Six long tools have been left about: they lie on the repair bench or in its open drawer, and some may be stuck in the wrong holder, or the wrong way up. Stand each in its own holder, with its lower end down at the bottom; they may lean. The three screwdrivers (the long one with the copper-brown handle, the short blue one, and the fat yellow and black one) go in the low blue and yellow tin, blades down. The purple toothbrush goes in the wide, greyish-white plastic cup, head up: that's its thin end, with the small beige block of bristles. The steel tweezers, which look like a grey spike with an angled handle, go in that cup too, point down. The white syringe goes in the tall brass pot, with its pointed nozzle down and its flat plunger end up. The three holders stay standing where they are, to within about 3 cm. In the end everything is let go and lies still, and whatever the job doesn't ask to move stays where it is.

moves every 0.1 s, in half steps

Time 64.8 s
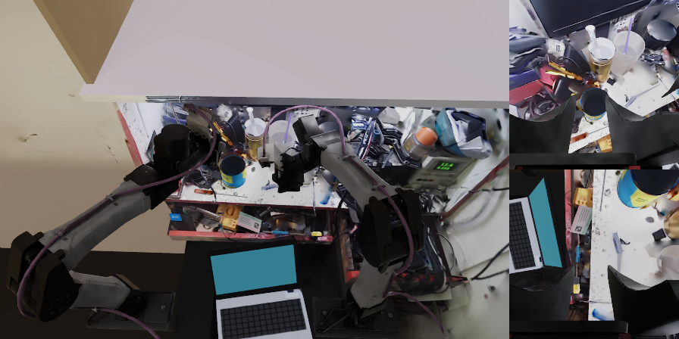C558 R514695360437577503501498600044 L474659378546530584588498452040

R471542566511470455500 L442504468
R470546564512468457500 L446506469
R471550562512468457500 L450506469499498498500
R480532545512478470500 L463506475
R484532538510482475500 L468506478
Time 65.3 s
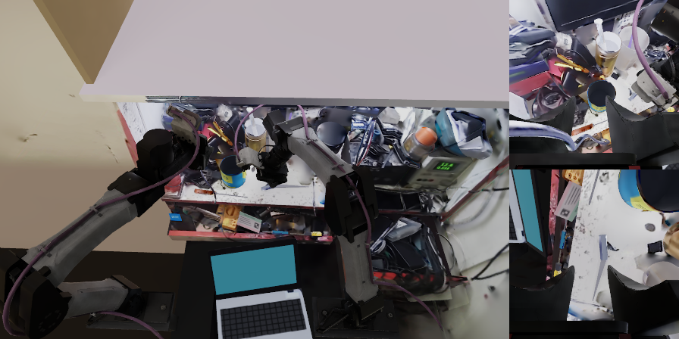C558 R509706370458591493483500599044 L467658375546530584588497453040

R488526532508486480500 L472508481
R484530531506486483500 L469510479
R485534523505486483500 L472508481
R485522516504490488500 L474508482
R487514511505492492500 L475508484
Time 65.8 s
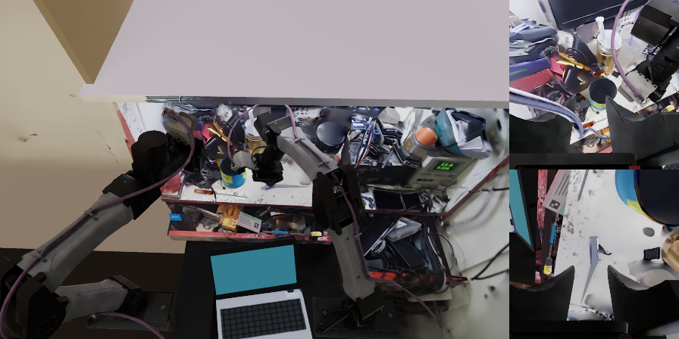C558 R508713374467594491477501597044 L465658373546530584588497452040

R488510509505494496500 L475510484
R489512504505496496500 L475510484
R488518502503496497500 L475510484500496500500
R490524497 L475510484
R493528492498496494500 L475510484
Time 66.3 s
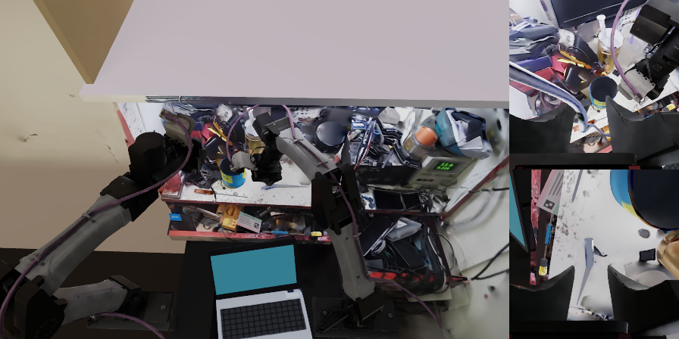C558 R507714375467594494476498597044 L463658372546530584588497453040

R495526491498496494500 L475508484
R493520492 L477508485
R495518491 L480510486
R493516492 L481510488
R493514494 L481510488
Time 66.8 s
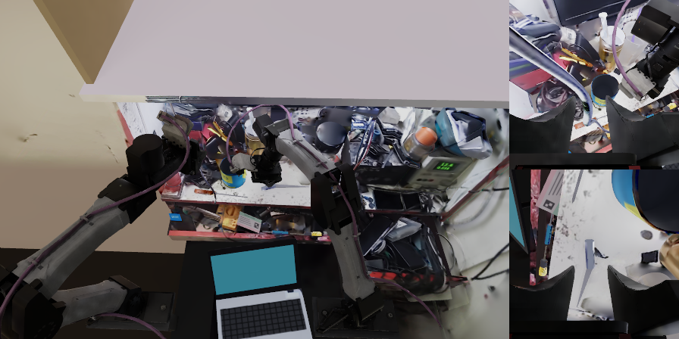C558 R507715375467594493476499597044 L462659371545530584588497453040

R493514494 L486504492
R496512495 L493502494
R497506497 L497504497
hold
hold
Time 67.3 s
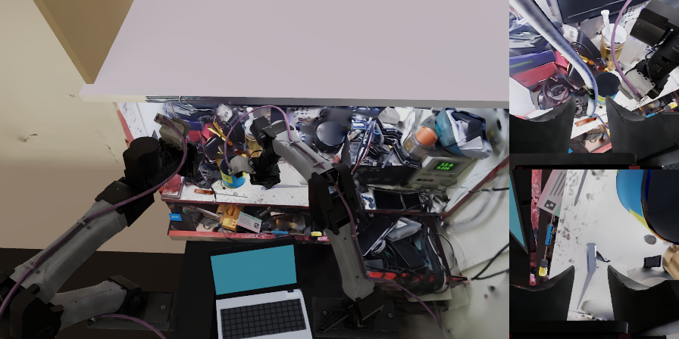C558 R506717374469595492475499597044 L460660371545530584589497454040

hold
hold
R498514501
R497528499
R497542497
R497552492
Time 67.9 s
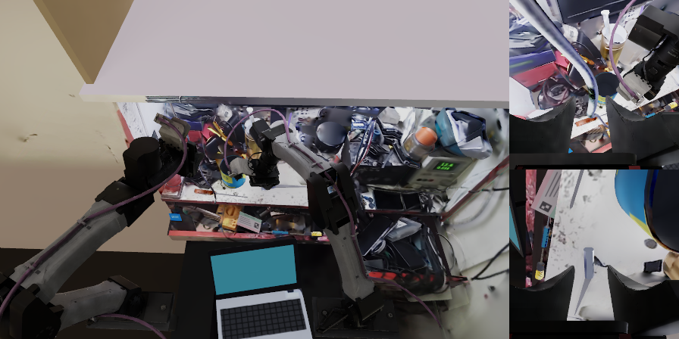C558 R506721375468595493474498597044 L460660371545530584589497454040

R497546492
R500538494
R501522496
R501510496
R501504496498502501491
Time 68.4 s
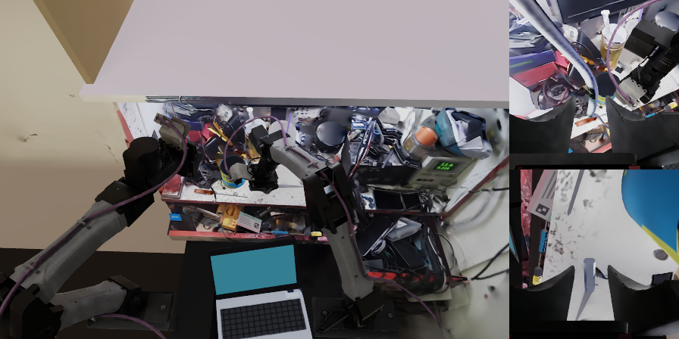C558 R505726374469595493474499596043 L460660371545530584589497454040

R501504497498502501491
R502504495498502501486
R502502495498502501491
R502502493497502499468
R504502492496502499473
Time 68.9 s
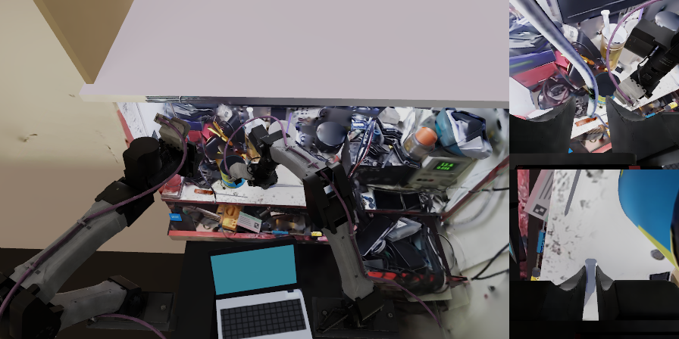C558 R505726375469595494474498596011 L460660371545530584589497454040

R504504492496502499489
R502502493498502501490
R502502493498502501490
R504502492496502499490
R502488493
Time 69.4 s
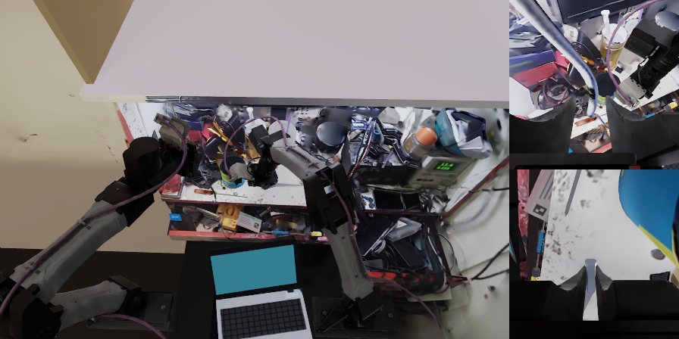C558 R505726375469595493474498597011 L460660371545530584589497454040

R501474496
R499454504504502505490
R494434519513504512490
R491434522516504513490
R492436520513502512490
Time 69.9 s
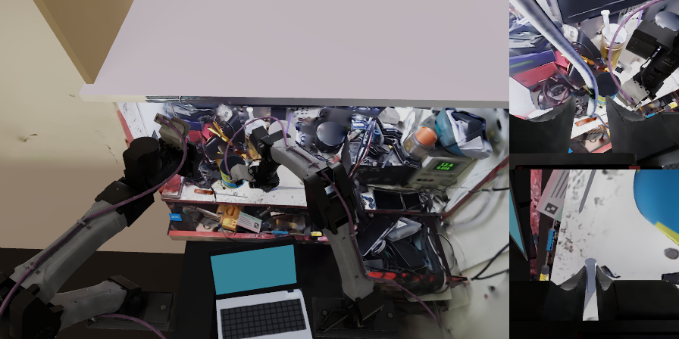C558 R507726372470595489475503597011 L460660371545530584589497454040

R491440522515502512490
R491444522515502512490
R491446522514500510490
R492444524514500510490
R491450522514500510490
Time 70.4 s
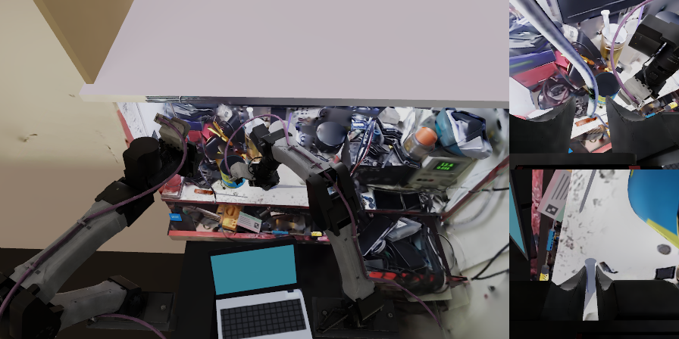C558 R506722372468594492475500597011 L460660371545530584589497454040

R492464520511500507490
R495480517506500504490
R500494511
R501500504
R502506499
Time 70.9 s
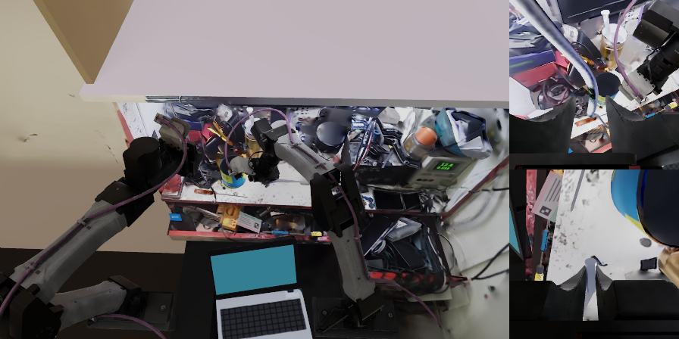C558 R505717375465594496476495597011 L460660371545530584589497454040

R501506497
R499506498
R499508498
R500508500
R499508498
R499508498
R501508497
R499508498
R499494504503504503490
R500480511509506507490
R499454522518512515490
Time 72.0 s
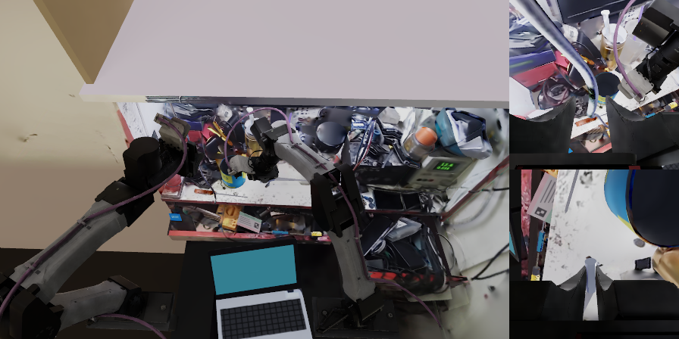C558 R504717377463593500476491597011 L460660371545530584589497454040

R506428523522518520490
R510402526526522525490
R508388527529524528490
R507416514521520522490
R510426509516520522490
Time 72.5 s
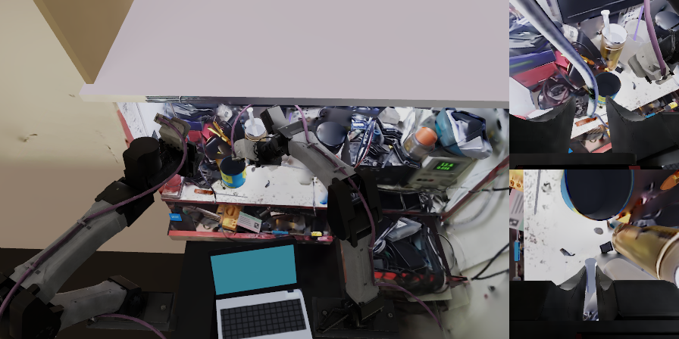C558 R504701385450584522489468594011 L460660371545530584589497454040

R510430511516520522490
R512440509513518519490
R510426511516520522490
R510418516522520524490
R510432509516518522490
